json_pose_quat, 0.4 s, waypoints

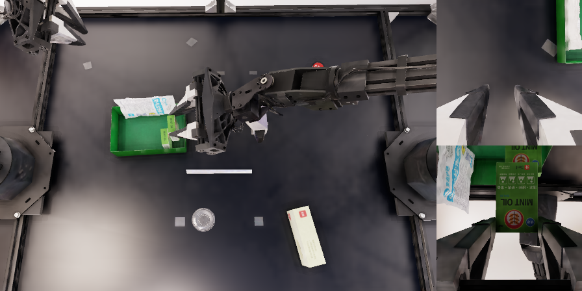R 77 84 114, -5 81 -58, -100 -7 -1, 34. L 236 265 174, 0 -43 -90, -100 0 0, 21. Camera -131 -4 693, 27 1 -96, 0 -100 -1
{"right": {"position": [0.077, 0.084, 0.114], "rotation": [0.314, -0.650, 0.606, 0.333], "gripper": 0.034}, "left": {"position": [0.236, 0.265, 0.174], "rotation": [0.156, 0.690, -0.689, 0.155], "gripper": 0.021}}

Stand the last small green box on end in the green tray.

{"right": {"position": [0.074, 0.083, 0.089], "rotation": [0.319, -0.646, 0.610, 0.330], "gripper": 0.024}, "left": {"position": [0.235, 0.265, 0.174], "gripper": 0.022}}
